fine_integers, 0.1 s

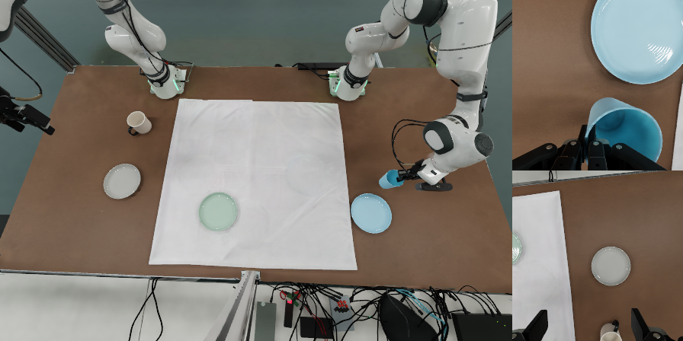R 570 -591 532, 11 -2 -99, -9 -100 1, 89. L 556 666 120, 1 -12 -99, 2 -99 12, 6. Camera 861 54 1068, -33 -3 -94, -3 100 -2
56969,-59118,53235,31175,-1429,1699,8880,55613,66606,12005,30212,241,138,645

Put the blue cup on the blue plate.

56969,-59116,53237,31175,-1429,1700,8880,60631,64444,11691,30078,291,-40,44
